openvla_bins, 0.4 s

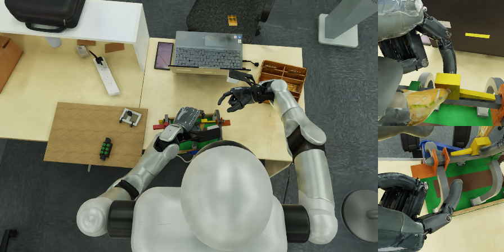R 145 -78 1181, -72 69 -1, -45 -46 77, 56, tips 24 100 131, 18 161 138, 2 107 74, -19 110 78, -39 109 74. L 63 -19 1209, 48 19 86, -6 98 -19, 14, tips 56 -117 111, 56 -138 127, 28 -105 67, 7 -114 72, -12 -119 68. Camera 1323, 0 -33 -94

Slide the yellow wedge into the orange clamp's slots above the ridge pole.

128 128 128 128 128 128 166 128 128 128 128 128 128 128 128 128 128 128 128 128 128 128 130 127 128 125 127 128 0 128 128 128 128 128 128 128 128 128 128 128 128 128 128 128
